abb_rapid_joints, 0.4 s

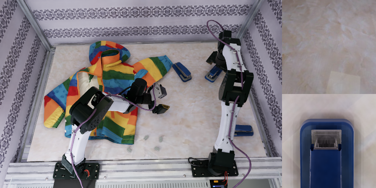R joints -11 144 133 -65 8 31, 528 -421 44, 20 -18 -96, -66 -75 0, 79. L joints -39 122 62 32 36 17, 326 -110 53, 14 -91 -39, -99 -16 1, 84. Camera -150 8 953, 49 1 -87, -2 -100 -1
T_ROB_R: MoveAbsJ [-10.7,143.7,132.6,-65.3,7.5,30.5], vmax, fine, tool0;
T_ROB_R: g_MoveTo 78.7;
T_ROB_L: MoveAbsJ [-39.1,122.1,62.3,31.7,36.4,17.3], vmax, fine, tool0;
T_ROB_L: g_MoveTo 84.3;

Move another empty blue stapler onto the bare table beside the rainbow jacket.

T_ROB_R: MoveAbsJ [-10.9,145.1,129.3,-61.2,7.4,30.5], vmax, fine, tool0;
T_ROB_R: g_MoveTo 79.7;
T_ROB_L: g_MoveTo 84.5;
